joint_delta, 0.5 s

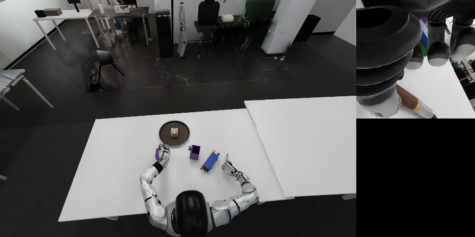R joints -40 -79 103 28 -54 18 -53, 312 -325 22, 63 -34 -70, -48 -88 -1, 24, tips -7 -82 131, -8 -119 131, 4 -79 86, 19 -84 84, 33 -87 74. L joints -75 35 -94 23 8 41 -23, 425 134 76, 2 26 -97, 99 -10 0, 80, tips -21 52 138, -22 149 129, -1 79 85, 14 83 83, 28 83 77. Camera -73 42 1062, 64 -2 -77, -6 -100 -2

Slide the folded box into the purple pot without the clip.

R431327498180435529659556t493520504i494472498m500500500r500500500 L531483500543502479530504t500501500i500499500
